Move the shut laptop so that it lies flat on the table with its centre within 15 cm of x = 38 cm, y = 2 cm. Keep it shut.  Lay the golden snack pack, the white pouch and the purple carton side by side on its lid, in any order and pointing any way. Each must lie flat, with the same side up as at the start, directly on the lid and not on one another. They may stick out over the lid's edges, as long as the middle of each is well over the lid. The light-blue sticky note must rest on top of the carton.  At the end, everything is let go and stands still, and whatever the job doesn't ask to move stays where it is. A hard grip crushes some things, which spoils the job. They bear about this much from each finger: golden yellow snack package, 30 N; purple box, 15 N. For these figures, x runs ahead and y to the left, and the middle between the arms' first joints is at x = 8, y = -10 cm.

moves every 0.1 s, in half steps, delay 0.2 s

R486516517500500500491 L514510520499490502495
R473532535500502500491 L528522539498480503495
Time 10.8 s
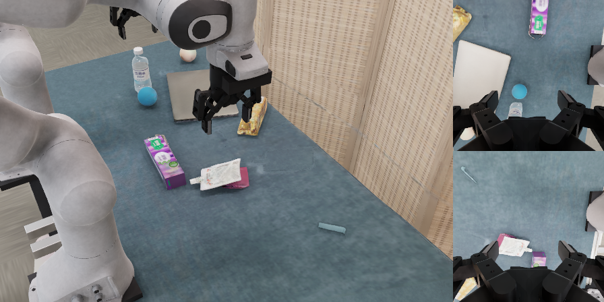C540 R500649444497600501413498450085e401563382 L439648548499600500413498451085e338562491

R462544550501502498495 L540530555497478505500
R465542549 L541528553497478505500
R466540547500502500500 L537522551495476504500
R463540548 L537524551495476504500
R465542549498502499500 L539528552495476504500
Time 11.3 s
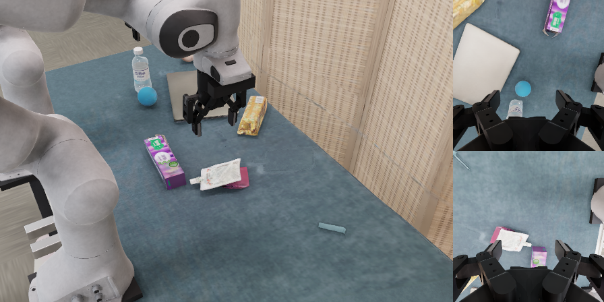C540 R492657453497600501413498451076e401563382 L446653559495600497423495436080e351558498

R466542547 L540528551496476502500
R466542547501502498500 L540526551496476502500
R463542548 L539526552495478504500
R463540548501504498500 L540526551495478504500
R463542548 L540526551494476503500
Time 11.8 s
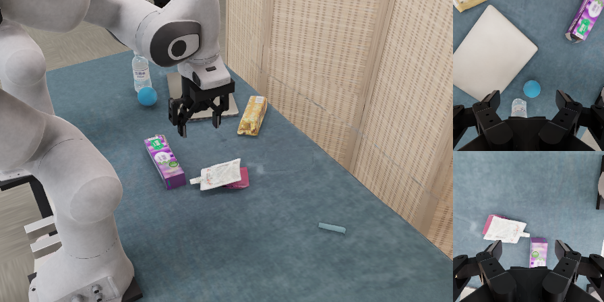C540 R483667465498600500412498452076e406561386 L455661572493599492440490421080e368556510

R465542549 L537526551495476501500
R465542549 L539526552495476501500
R465540549500502500500 L540526551495476501500
R463540548 L540526551494476503500
R463542548500504500500 L537526551494476503500
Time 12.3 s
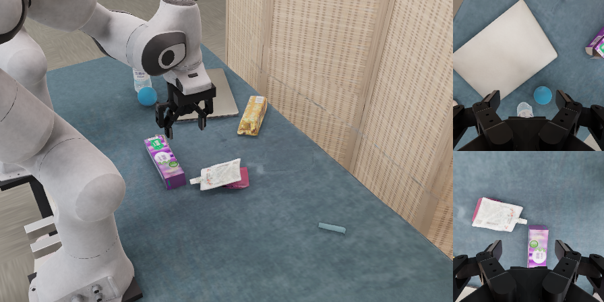C540 R473678477498600500411499454076e412558393 L464668585494599486459485410080e384559523

R462542550 L539526552495476501500
R464540551 L538526550495476501500
R465540549501502498500 L538528550493478500500
R466540547 L540526551493478500500
R466542547 L539526552493476500500
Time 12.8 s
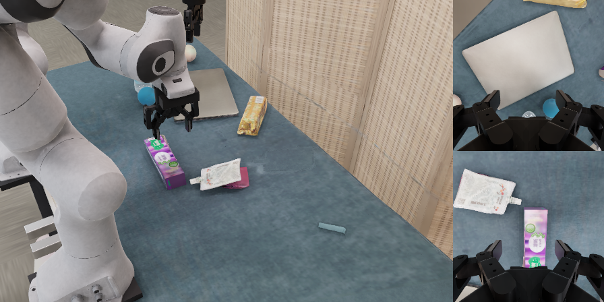C540 R464688489498600501410499456076e421556404 L473675599496598480481480404080e396566535

R465542549498502499500 L537526551495476501500
R468542548 L540526551495476501500
R480524530 L524516530496486500500
R485520526 L522512526496490500500
R486520524501502498500 L520510525496486500500
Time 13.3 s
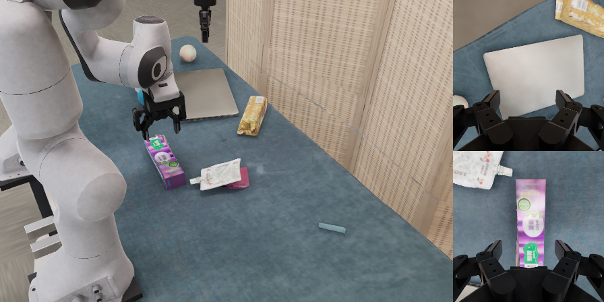C540 R454698500499600500410499457076e431557417 L483682611500597475501475403080e406576545

R475528532 L525516533496486500500
R486520520 L516514521497492501500
R498504508 L513506514498494499500
R502498501 L513504514498492499500
L513510517498492499500
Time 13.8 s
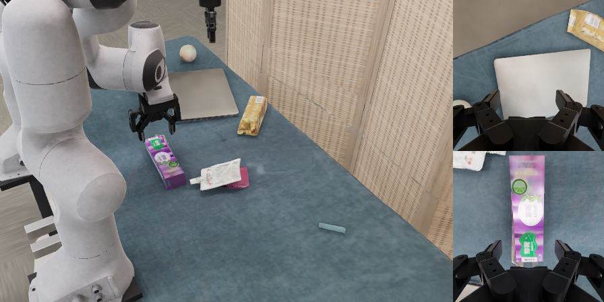C540 R451703506500600501409500458076e438559424 L487685618503596473511473404080e410583551

L510512515497494501500
L510506510
L510504510497496501500
L509506512498494499500
L510506510498494499500
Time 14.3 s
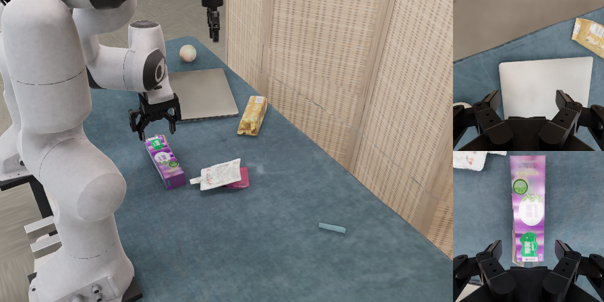C540 R451703506500600501409500458076e438559424 L489687621504596472516472405080e412586553

L505504507
L503502502
hold
hold
hold
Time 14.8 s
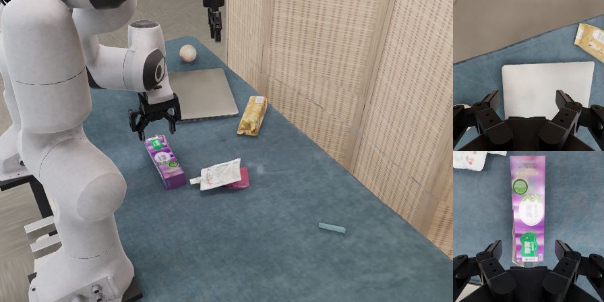C540 R451703506500600501409500458076e438559424 L491688623505596471518471406080e413589555

R504516493 L501524498
R510534487 L501546498
R509556489 L500566500
R505564496 L500564500
R502558501 L500558500
R500550504498500499500 L500558500
R501534505 L500562500
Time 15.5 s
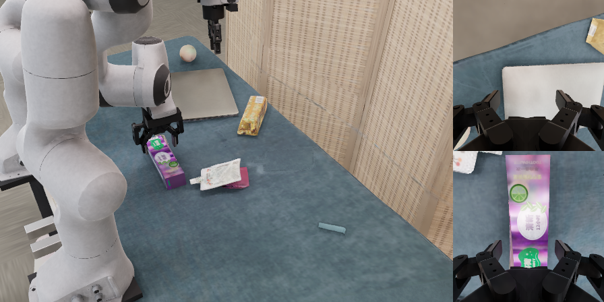C540 R452714503500600500409500458076e445562430 L490700622505596471519471406080e415593557

R499524506 L500562500
R502510504502500501476 L503554499
R502504501502500501476 L503546499
R499500502502500501480 L503532502
R499500502500500500490 L503522502
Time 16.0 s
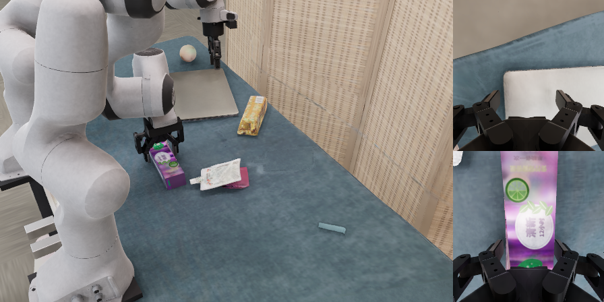C540 R452720503500600499409500458063e449566436 L490716622505596471519471406080e418599559

R499486502 L503510502
R497476501
R500452500
R501448498
R499452497
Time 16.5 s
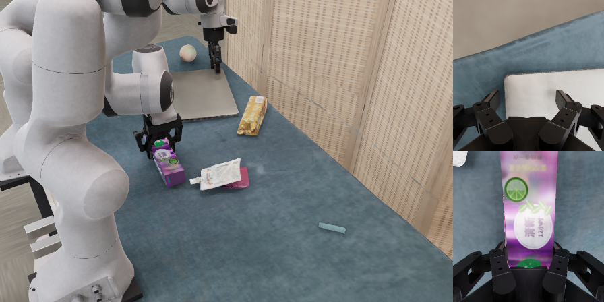C540 R452717503501600500409500458053e448565434 L490719622505596471519471406080e418601560

R498464499
R498472499
R500476500
R498482499
R498484499
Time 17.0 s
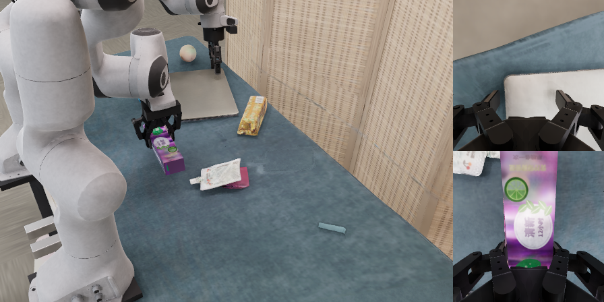C540 R452707503501600499409501458053e440560426 L490719622505596471518471406080e418601560

R500486500
R500484500
R500484500
R500488500
R500494500
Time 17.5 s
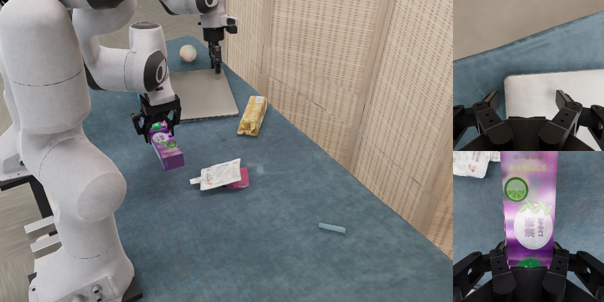C540 R452703503501600499409500458053e437559423 L490719622505596471518471406080e418601560

hold
hold
hold
L500498496
L499500490
L499502486
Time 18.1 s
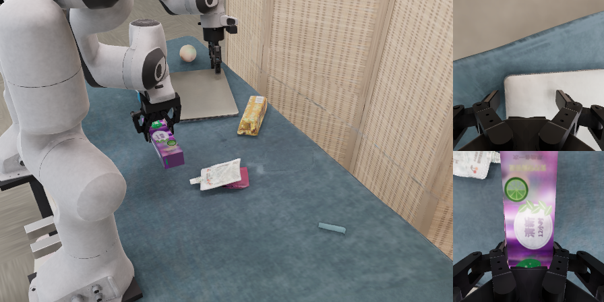C540 R452702503501600499409500458053e436558422 L490719622505596471518471406080e418601560

L500504484
L503502483
L503504479
L507504465497504501500
L512504451497508501500
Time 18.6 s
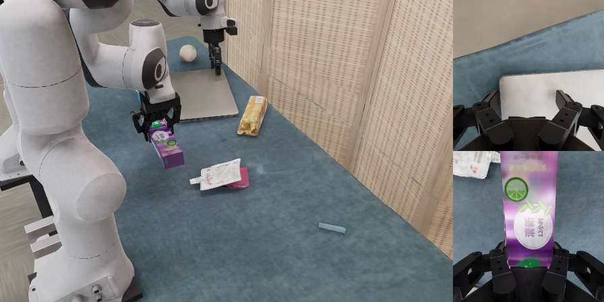C540 R452702503500600499409500458053e436558422 L490719620506596472518471406080e418600559

L515506435496512502500
L515504430496512502500
L512506431496512502500
L511506421495518501500e504480477
L516502408496516502500
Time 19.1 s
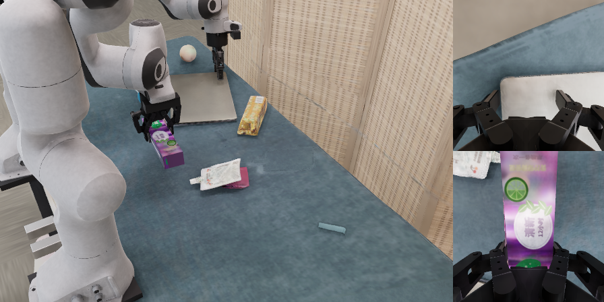C540 R452702503500600499409500458053e436558422 L493720614504596472512472405080e420598556

L509506429497512501500
L500508444497510501500
L501506429497516501500e501480478
L505504415499516502500
L503506423496512502500
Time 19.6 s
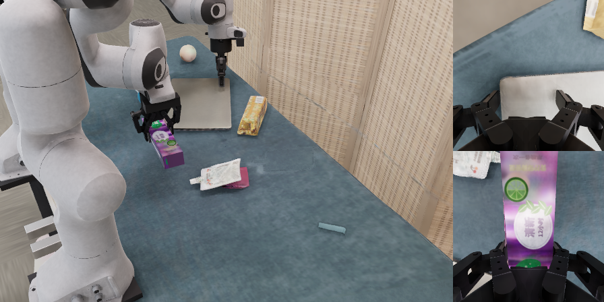C540 R452702503500600499409500458053e436558422 L496720601501596472501472404080e420595553

L497510436496512502500
L500500500500500500500
L500500500500500500500
L497502498
hold
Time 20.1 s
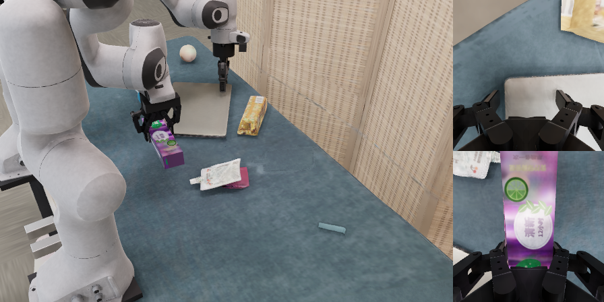C540 R452702503500600499409500458053e436558422 L497720594499596472494472404080e421592549

L497500505
hold
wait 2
L497494494498500503500
L497490489
L498494487
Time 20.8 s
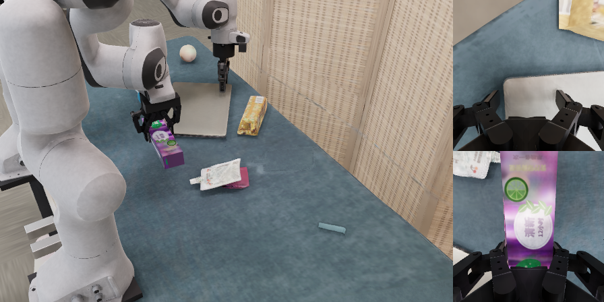C540 R452702503500600499409500458053e436558422 L497720594498596472493471404080e421592549

L498498487
L497504473499504502500
L498506460499508502500
L499506442496510502500
L498502435496510502500
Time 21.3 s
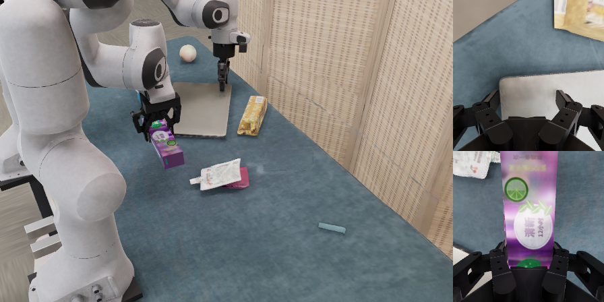C540 R452702503500600499409500458053e436558422 L497719593498596472492472404080e421591548

L497504434496512502500
L495508437497512501500
L494508439497510501500
L492502438496512500500e497482482
L489502422496514500500
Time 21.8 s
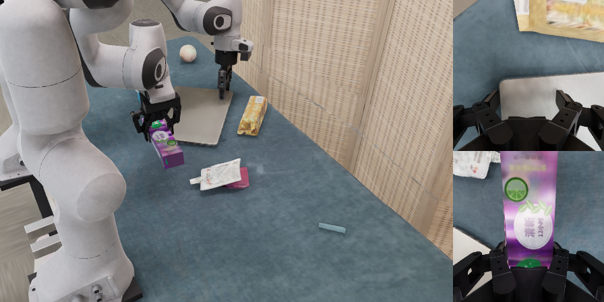C540 R452702503500600499409500458053e436558422 L498720582494596473483472405080e422589544

L490506430496512502500
L488508445497510501500
L488506440497510501500
L485502427497514501500e493480480
L483506414497514501500
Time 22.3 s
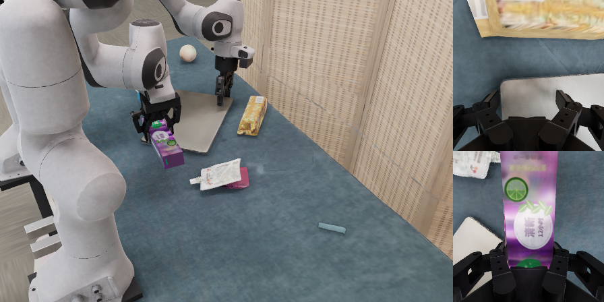C540 R452702503500600499409500458053e436558422 L497720572492596473474472408080e421586540

L484508440498510503500
L484506459496510502500
L490502469497506501500
L498492492
L501486498
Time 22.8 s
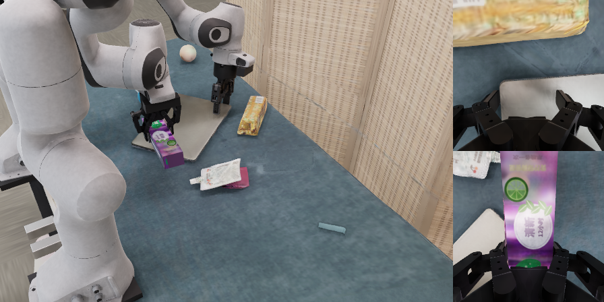C540 R452702503500600499409500458053e436558422 L495720562490596475465473410080e420583537

L507482504
L506452510
L500424507
L497398501
L495396497
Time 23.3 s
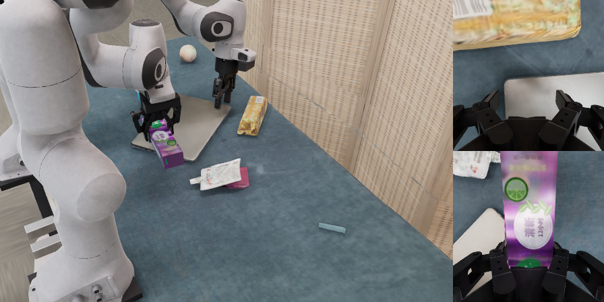C540 R452702503500600499409500458053e436558422 L496714563489596473465471411080e419582537

L495444497
L496488500
L497520501
L500514500
hold
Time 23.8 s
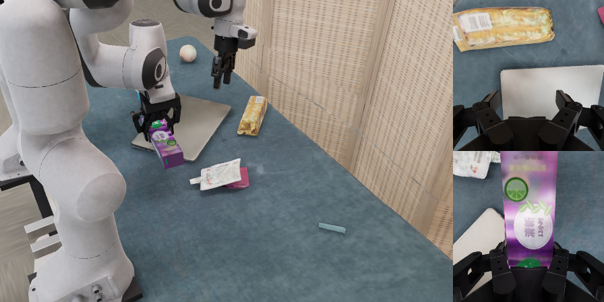C540 R452702503500600499409500458053e436558422 L496700562489595473465470411080e412574533

L500500500
hold
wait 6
R502498524500488500500 L486492520503494499500
R506496550502474501500 L472484541505490499500
R510494568499470502500 L461476556506488497500
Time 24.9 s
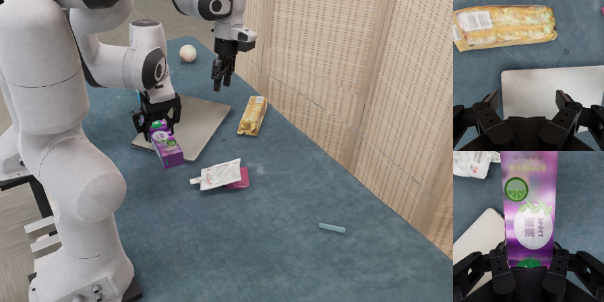C540 R452701504501600500410500456053e436559423 L496700563489596473465471411080e412574534

R511494564499470502500 L460478553506488497500
R510492563498468499500 L465482549508488498500
R509492565500468500500 L465482549507488500500
R507494564498468499500 L464478551507488500500
R511494566500468500500 L463478552507488500500
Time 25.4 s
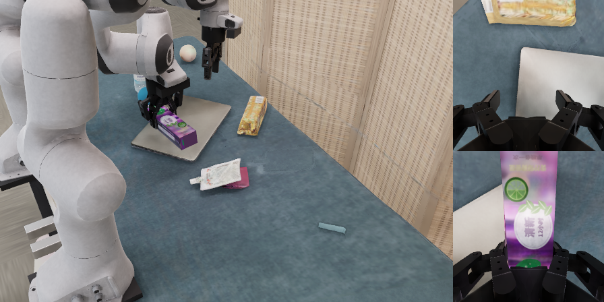C540 R454700520499600500426500433053e445562431 L487695576494597478475477406080e406570534

R510496563500468500500 L463480552507486500500
R509498565500470500500 L464480551507486500500
R509514561498470499500 L463480552507488500500
R507526560499468497500 L463478552509488501500
R505548540500478500500 L464480551509488501500
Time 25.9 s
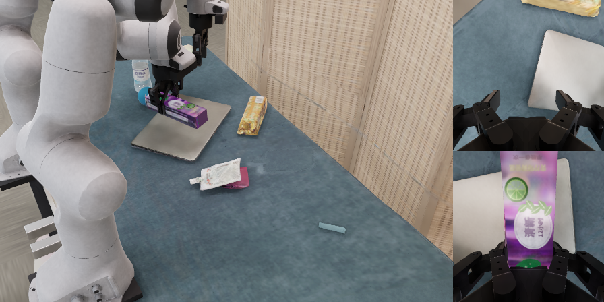C540 R456699537499600500449500414053e452569440 L477690590498599483487483402080e400567534

R505558524500488500500 L464480551509488501500
R504560509501494498500 L463480552507488500500
R501554505 L463478552507488500500
R499538502 L464478551507486500500
R502526501 L466480552509486501500
